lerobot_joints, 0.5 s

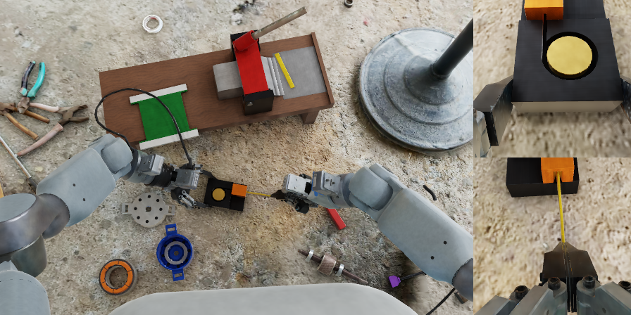R joints -51 52 -20 72 4 -2 -39, 355 -100 34, 15 63 -76, 97 -22 1, 2. L joints 24 -67 58 -34 -23 -34 50, 374 53 16, -17 -74 -65, -97 23 -2, 70. Camera 104 7 1197, 29 -2 -96, -5 -100 0
{"right_j1.pos": -51.1, "right_j2.pos": 51.9, "right_j3.pos": -19.8, "right_j4.pos": 72.2, "right_j5.pos": 4.1, "right_j6.pos": -2.3, "right_j7.pos": -38.8, "right_grip.pos": 2, "left_j1.pos": 23.7, "left_j2.pos": -66.8, "left_j3.pos": 57.8, "left_j4.pos": -34.0, "left_j5.pos": -23.3, "left_j6.pos": -33.7, "left_j7.pos": 50.2, "left_grip.pos": 69}

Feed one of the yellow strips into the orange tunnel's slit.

{"right_j1.pos": -50.2, "right_j2.pos": 54.4, "right_j3.pos": -20.5, "right_j4.pos": 72.2, "right_j5.pos": 3.3, "right_j6.pos": -4.4, "right_j7.pos": -38.2, "right_grip.pos": 0, "left_j1.pos": 24.0, "left_j2.pos": -66.6, "left_j3.pos": 58.1, "left_j4.pos": -33.8, "left_j5.pos": -23.0, "left_j6.pos": -33.1, "left_j7.pos": 50.0, "left_grip.pos": 28}
